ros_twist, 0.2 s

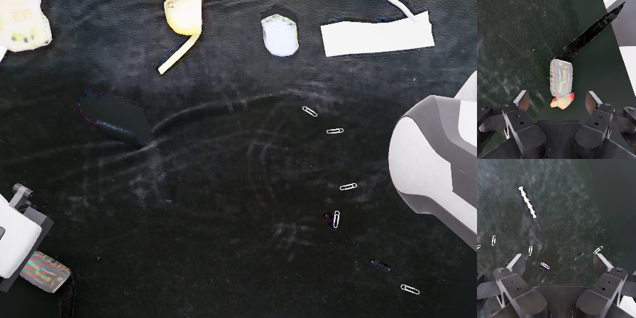R 411 -270 180, 1 1 -100, -89 -46 -2, 85. L 301 288 119, 2 -2 -100, -90 44 -3, 72. Camera 129 -17 870, 39 2 -92, 4 -100 0

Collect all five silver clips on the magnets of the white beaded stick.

right_twist: {linear: {x: 0.139, y: -0.039, z: -0.191}, angular: {x: -0.02, y: -0.02, z: 0.71}}
right_gripper: {position: 0.085}
left_twist: {linear: {x: -0.001, y: -0.001, z: -0.004}, angular: {x: -0.01, y: 0.01, z: 0.01}}
left_gripper: {position: 0.072}
